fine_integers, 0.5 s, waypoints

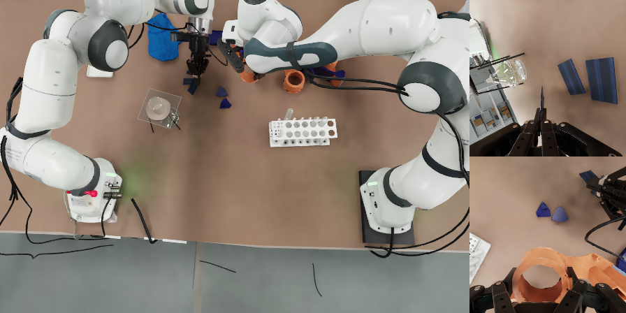R 391 -23 152, -1 0 -100, 81 59 -1, 78. L 388 177 59, -80 9 -60, 53 -38 -76, 3. Camera -185 8 1154, 25 1 -97, 3 -100 -1
39120,-2293,15186,-14241,-27882,20,7793,38768,17717,5925,-20160,-12901,9292,317

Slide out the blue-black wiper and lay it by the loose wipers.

39131,-2271,15164,-14243,-27880,18,3862,38847,17867,4287,-20004,-12983,9198,0
